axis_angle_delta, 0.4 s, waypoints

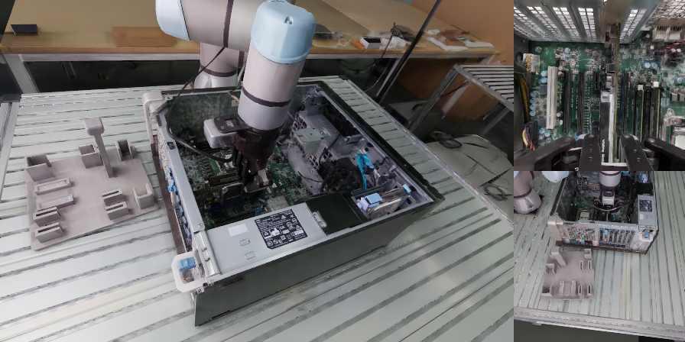R 453 -98 79, 2 -4 -100, -100 -3 -2, 18. Camera 744 -279 491, -57 40 -72, 40 90 18

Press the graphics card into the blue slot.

position: -0.1 0.0 1.4; gripper: 2.8
